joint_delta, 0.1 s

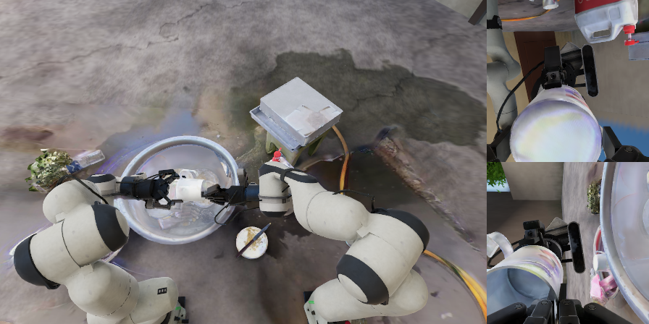R joints 14 -6 25 -146 124 121 -56, 364 153 336, 12 98 -13, -2 -13 -99, 5. L joints 14 2 12 -141 -68 67 -26, 374 211 369, -9 -99 9, 99 -7 14, 88. Camera -110 9 1282, 55 -2 -84, -4 -100 0

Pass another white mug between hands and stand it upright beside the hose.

R500501501510495501504495 L497499498496500504499501
